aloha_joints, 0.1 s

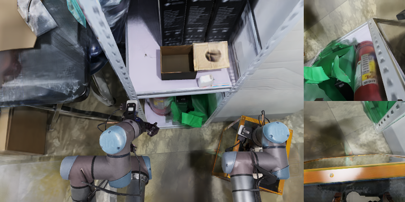R joints -59 -84 -108 -78 90 -246, 443 -200 436, 0 0 -100, 99 12 0, 57. L joints -59 -36 -114 -95 76 29, 271 239 610, 48 -1 -88, 0 100 -1, 87. Camera 138 59 1555, 22 20 -96, 52 -85 -6
[-1.026, -0.626, -1.996, -1.660, 1.318, 0.498, 1.00, -1.030, -1.459, -1.890, -1.358, 1.575, -4.287, 0.65]

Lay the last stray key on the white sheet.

[-1.026, -0.626, -1.996, -1.660, 1.318, 0.498, 1.00, -1.018, -1.470, -1.915, -1.322, 1.575, -4.273, 0.65]
